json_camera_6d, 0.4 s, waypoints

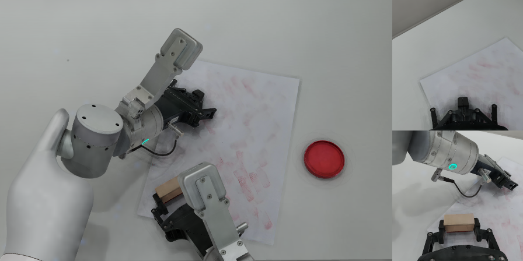R -29 95 714, -46 -46 76, 85 -47 23, 45. L 1 -57 825, 53 -29 80, 76 58 -29, 0. Camera 722, 0 -45 -89
{"right": {"position": [-0.029, 0.095, 0.714], "rotation": [-0.251, -0.755, -0.606, 0.852, -0.469, 0.232], "gripper": 0.045}, "left": {"position": [0.001, -0.057, 0.825], "rotation": [0.376, -0.762, -0.528, 0.763, 0.578, -0.291], "gripper": 0.000}}

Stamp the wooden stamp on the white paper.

{"right": {"position": [-0.036, 0.103, 0.735], "rotation": [-0.246, -0.754, -0.609, 0.856, -0.464, 0.229], "gripper": 0.000}, "left": {"position": [0.000, -0.055, 0.827], "rotation": [0.380, -0.766, -0.519, 0.764, 0.576, -0.292], "gripper": 0.000}}
